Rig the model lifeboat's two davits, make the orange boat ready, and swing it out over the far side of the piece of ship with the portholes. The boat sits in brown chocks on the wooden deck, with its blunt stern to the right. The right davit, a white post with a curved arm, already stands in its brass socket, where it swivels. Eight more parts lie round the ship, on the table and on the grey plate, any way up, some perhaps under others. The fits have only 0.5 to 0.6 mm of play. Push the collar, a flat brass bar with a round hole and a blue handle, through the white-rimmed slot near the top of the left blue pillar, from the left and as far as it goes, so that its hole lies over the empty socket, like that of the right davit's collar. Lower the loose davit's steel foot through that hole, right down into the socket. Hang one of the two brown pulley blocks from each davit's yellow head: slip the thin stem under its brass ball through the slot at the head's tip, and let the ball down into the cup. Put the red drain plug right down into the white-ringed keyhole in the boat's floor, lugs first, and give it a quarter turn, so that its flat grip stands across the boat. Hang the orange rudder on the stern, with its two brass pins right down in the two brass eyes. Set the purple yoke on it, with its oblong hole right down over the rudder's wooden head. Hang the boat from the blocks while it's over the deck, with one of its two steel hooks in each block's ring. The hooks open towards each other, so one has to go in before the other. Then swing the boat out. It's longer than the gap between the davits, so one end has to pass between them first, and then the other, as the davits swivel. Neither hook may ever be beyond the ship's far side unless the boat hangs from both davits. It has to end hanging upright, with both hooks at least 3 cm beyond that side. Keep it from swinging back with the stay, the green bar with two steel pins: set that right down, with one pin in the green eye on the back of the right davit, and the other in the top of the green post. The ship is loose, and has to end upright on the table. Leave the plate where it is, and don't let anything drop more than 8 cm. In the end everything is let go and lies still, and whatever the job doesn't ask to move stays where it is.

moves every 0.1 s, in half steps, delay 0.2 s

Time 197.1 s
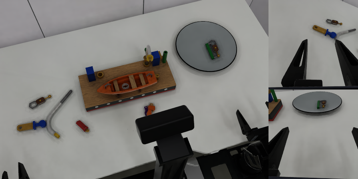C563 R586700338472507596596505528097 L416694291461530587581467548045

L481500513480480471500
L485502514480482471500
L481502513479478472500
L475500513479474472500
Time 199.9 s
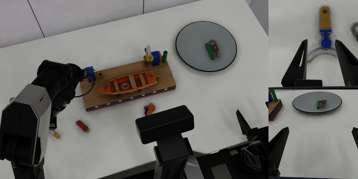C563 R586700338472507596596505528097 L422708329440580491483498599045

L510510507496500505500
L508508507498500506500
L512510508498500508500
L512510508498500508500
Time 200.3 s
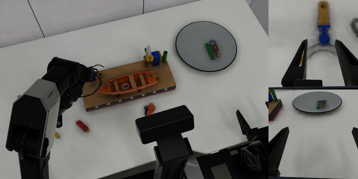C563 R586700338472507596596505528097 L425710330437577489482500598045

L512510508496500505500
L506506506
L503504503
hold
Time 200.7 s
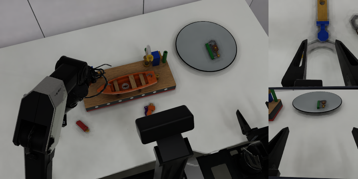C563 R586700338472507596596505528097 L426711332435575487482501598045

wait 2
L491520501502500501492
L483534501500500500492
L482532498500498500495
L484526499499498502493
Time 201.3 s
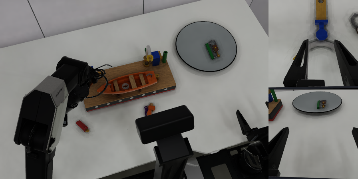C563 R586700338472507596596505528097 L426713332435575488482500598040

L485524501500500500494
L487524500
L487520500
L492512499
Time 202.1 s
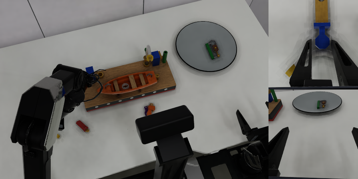C563 R586700338472507596596505528097 L422721332435575488482500598032

L490508499
L494502500
hold
L497500501500500500468
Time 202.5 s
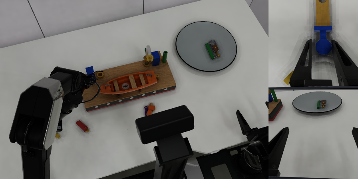C563 R586700338472507596596505528097 L421723332435575487482501598032

L497500501500500500468
L497500501500500500479
L497500501502500501479
L499500502500500500479
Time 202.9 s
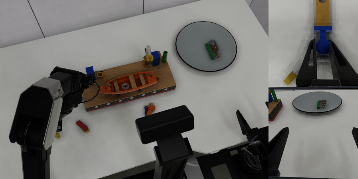C563 R586700338472507596596505528097 L420723332435575487482501598022

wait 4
L500478500
L500456500
L501456503500510494490
L504468508499520485490
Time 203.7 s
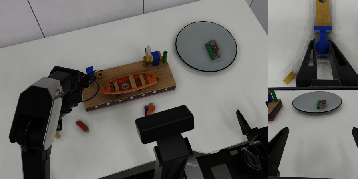C563 R586700338472507596596505528097 L420721332435575487482502598022

L505484510500526481490
L504492514502528482490
L505496512501530484490
L505494512503532484490
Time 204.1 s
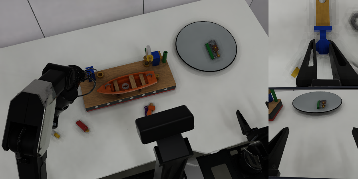C563 R586700338472507596596505528097 L421717334441581494498506600022

L504492514503532484490
L504490514504532487490
L503488516506534489490
L506488514507536490490
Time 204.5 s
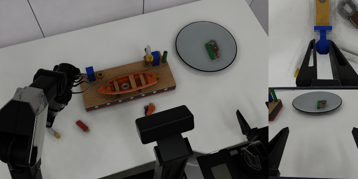C563 R586700338472507596596505528097 L423717337451587506522506597022

L503484516509534492490
L503482516510534495490
L503480516510534495490
L504480514511534497490
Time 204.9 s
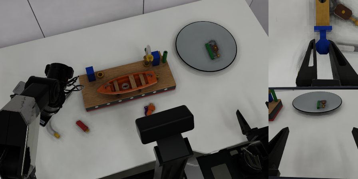C563 R586700338472507596596505528097 L424716340460589520547502588022

L503476516513534500490
L504476514513534500490
L503474516514534502490
L502472513515534505490
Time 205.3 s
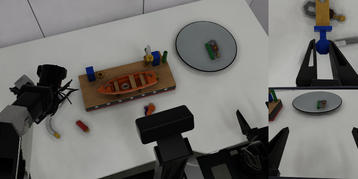C563 R586700338472507596596505528097 L425713344468588534568497573022

L502470513515534507490
L503468511517532507490
L504468514516532509490
L503470511514534509490
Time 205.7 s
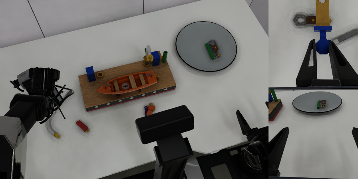C563 R586700338472507596596505528097 L426709346475584548585495553022

L504472514512534510490
L502474513510532509490
L506482514503534509490
L505488516499534508490
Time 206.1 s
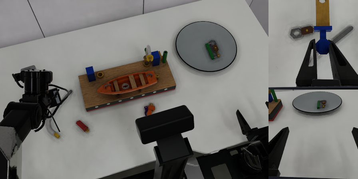C563 R586700338472507596596505528097 L427705349483579558596499530022

L507494519496534507490
L506500521491532508490
L506506521487532507490
L507510519486532504490
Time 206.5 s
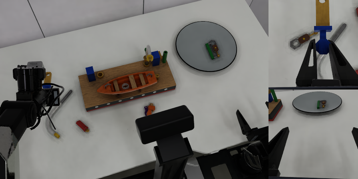C563 R586700338472507596596505528097 L428703352493580560600505504022

L507512519487532502490
L507512519487534502490
L505512518487534500490
L505512518488534498490
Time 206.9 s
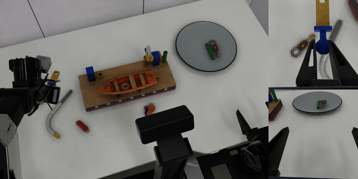C563 R586700338472507596596505528097 L430704355505585553597508479022

L503512518490534497490
L505512516490534497490
L503510516493534496490
L506510514494536494490
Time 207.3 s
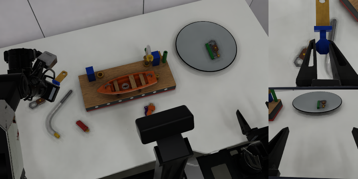C563 R586700338472507596596505528097 L432705357518588545589506454022

L502510513496534492490
L502508513497534491490
L502506513499534489490
L502506513502534488490
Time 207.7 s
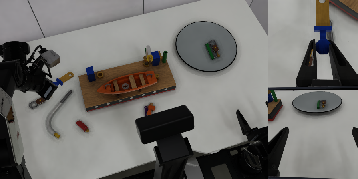C563 R586700338472507596596505528097 L433706359532588536573501432022

L501508511502532486490
L499506510502532486490
L498504512505532485490
L500504513507530483490
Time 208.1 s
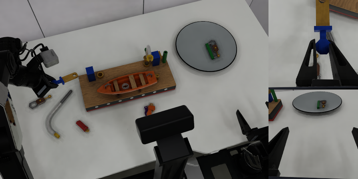C563 R586700338472507596596505528097 L434706361547584528553498416022

L498504512510526482490
L497502510510526480490
L502502507506514487490
L510506507500504494490
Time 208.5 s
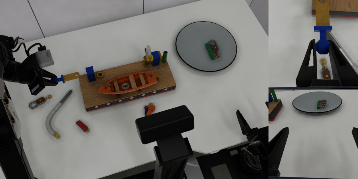C563 R586700338472507596596505528097 L434705363561576522533501406022

L517502505
L522498505
L521498507503502499490
L516498503
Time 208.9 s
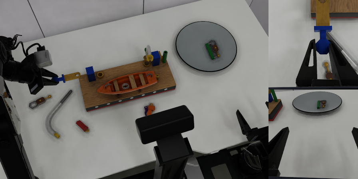C563 R586700338472507596596505528097 L435706364565573520529500404022

L510496501
L506494500
L504494499
L504496499
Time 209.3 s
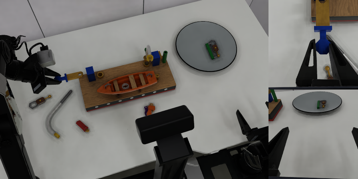C563 R586700338472507596596505528097 L437706365565573520529501404022

L504496499
L504496499
L504498499
hold
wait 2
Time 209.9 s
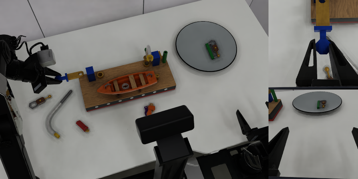C563 R586700338472507596596505528097 L437706365565573521529501404022

hold
L501500503
L506500502501502498490
L511502504
L515502505
L513502504
L513502504
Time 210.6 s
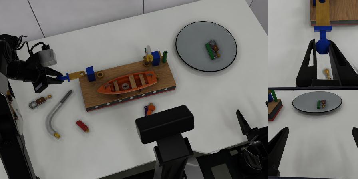C563 R586700338472507596596505528097 L439706365566572520528501404022

L513502504
L515500505
L516500503
L516500503
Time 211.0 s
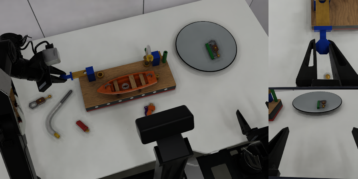C563 R586700338472507596596505528097 L441706366566572520528501404022

L514500502
L513500504
L513500504
L515500505
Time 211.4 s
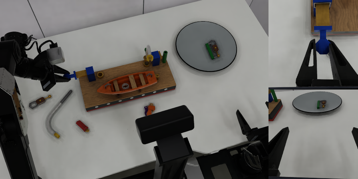C563 R586700338472507596596505528097 L444706367566572520528501404022

L516500503
L516500503
L515500505
L515500505
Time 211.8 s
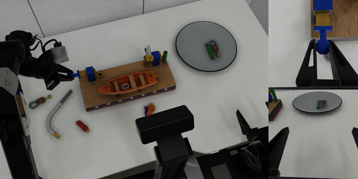C563 R586700338472507596596505528097 L447706367566572520528501404022

L515500505
L513500504
L513500504
L515500505
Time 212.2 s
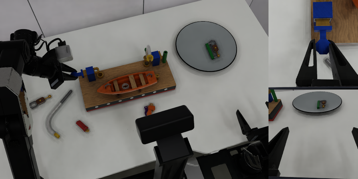C563 R586700338472507596596505528097 L450706368566572520528501404022

L515500505
L510500503
L504500501
L504500501
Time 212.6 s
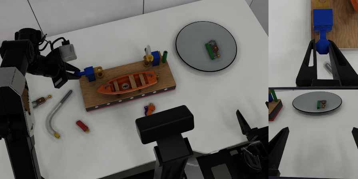C563 R586700338472507596596505528097 L452706369566572520528501404022

L504500501
L504500501
L504500501
L504500501
L504500501
L504500501
L504500501
hold
L500500500500500500514
L496500501500500500513
L496500501500500500511
L488502498
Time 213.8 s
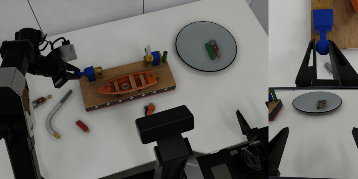C563 R586700338472507596596505528097 L453706369566572520528502404028

L475488494
L461474490
L452470491
L454472492
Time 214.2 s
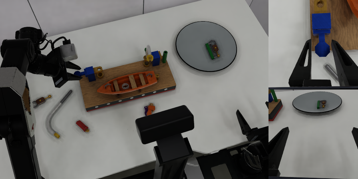C563 R586700338472507596596505528097 L453704369567572520526502404034

L468488494
L480500498
L489506496
L489506496
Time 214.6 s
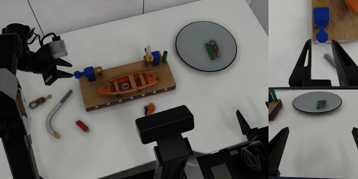C563 R586700338472507596596505528097 L448698368567572521527503404034

L489506496
L489504496
L490504497
L494502498
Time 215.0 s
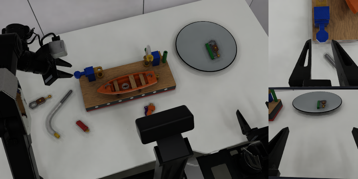C563 R586700338472507596596505528097 L447699368567572521527503404034

hold
hold
hold
R509494511492508504460 L493486487496488505500
R518490522485516508460 L487470475495478509500
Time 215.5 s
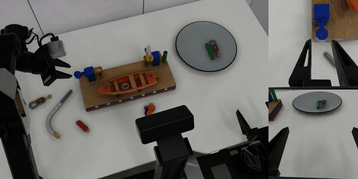C563 R586700338472507596596505528097 L446699367566572521528502404034

R525486533480524510460 L482448463498470512500
R525484539478526510474 L480436456500468513500
R526486544478528510486 L480438450501466511500
R523490547479528508495 L480442450503464509500
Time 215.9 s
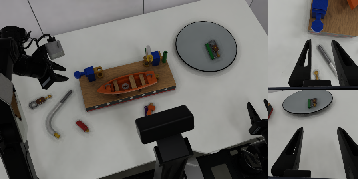C563 R590698342484515598598513514048 L443696363558577525543497410034

R519492552479528508500 L481448448503464509500
R524494556479530508500 L481448446506464508500
R507500563479526506500 L483454446506464506500
R487504569479520506500 L484460445507466504500
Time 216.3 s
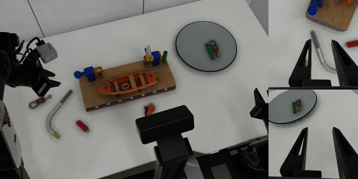C563 R595696351502528596598520493039 L439688354545582536565498424034

R467506550484502503500 L491470462507478504500
R453506529490490499500 L492476466508482502500
R438504518494482500500 L489480467506478502500
R422506520494476500500 L489482463504476501500
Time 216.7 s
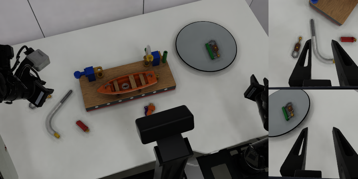C563 R594697361511539591595522479039 L436683345534582546579502438034

R420506513496476499500 L489478463508476501500
R417508503496474499500 L489482461508474501500
R419506497496474499500 L487484460508476501500
R421506492497474497500 L489484461511478499500
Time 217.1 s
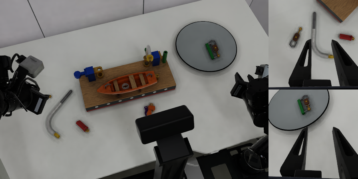C563 R580698364499542591597521491039 L433681339525582552588503453034

R420506487499474497500 L489488463509476499500
R419508483498474499500 L489488461509474499500
R421508477498476499500 L489490463511476499500
R423508471499476497500 L489490461511476497500
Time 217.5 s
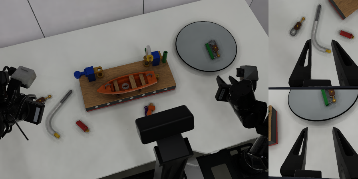C563 R566700362485544589598520507039 L431680332516580558595503469034

R426508470501476498500 L489492461511476497500
R429510465501476498500 L489492463511478497500
R431510459501478498500 L489496463511478497500
R432510457499478497500 L488496465511476497500
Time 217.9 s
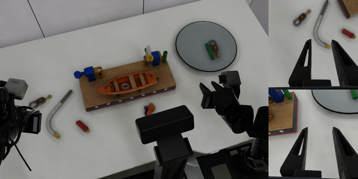C563 R552701357473545585596519521039 L428680326507577563599503486034

R433510454501478498500 L493496470511482497500
R438512449501478498500 L496496478511486497500
R441512448501478498500 L496498480509488497500
R444510446501478498500 L500498487507494498500
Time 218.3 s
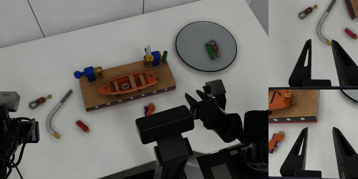C563 R540703349462545581592518534039 L426680320499574568600501501034

R443510442503478499500 L499496496
R447512441503478499500 L500496500
R441510448496480499500
R432506455494482498500
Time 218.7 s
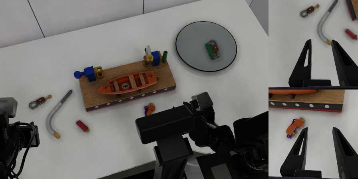C563 R530706339452545575587516547039 L425680318497572570600500504034

R432504462494484498500
R429506473490488497500
R426504483489490496500
R425500491489492496500
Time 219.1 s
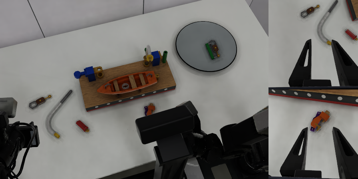C563 R518707331444548568582517555039 L425680318497571570600500504034

R426502495489492496500
R424504495486490498500
R426506495488490498500
R427508498488492498500
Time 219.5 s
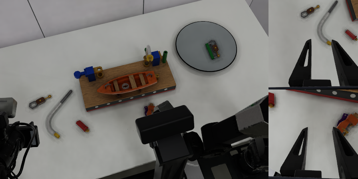C563 R504707328440555559578521560039 L425680318497571570600500505034

R423508497486490498500
R425508497486490498500
R426510502488490498500
R426512502486490498500
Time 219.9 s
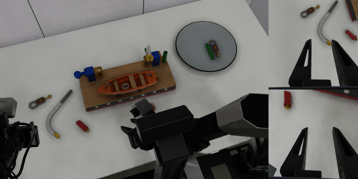C563 R489709327437561548573526563039 L425680318497571570600500505034

R430514503486492498500
R455508504492496499500
R463508503494496500500
R466508502492494498500
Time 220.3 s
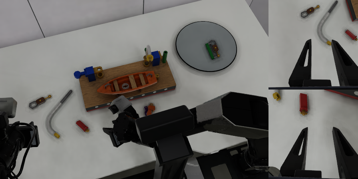C563 R476711326435565538569531565039 L425680318497571570600500505034

R463506505494494500500
R471508506494496500500
R476508503
R486504504
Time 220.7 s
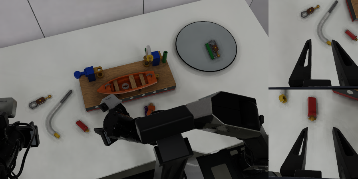C563 R470712326433567533566534567039 L425680318497571570600500505034

R489504503496498499500
R487504502
R484504505496498499500
R484506503496496499500
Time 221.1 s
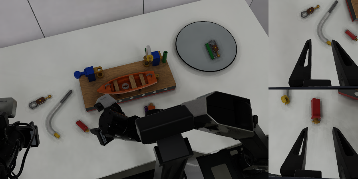C563 R467713326433568530566535567039 L425680318497571570600500505034

R486504504
R492502504
R497502503
hold
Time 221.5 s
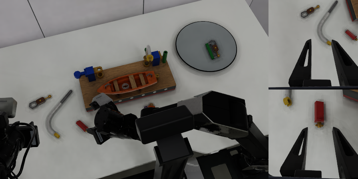C563 R464713326433569528565536567039 L425680318497571570600500505034

hold
R486516506
R474528509501500503495
R479530508
R481526507502500501494
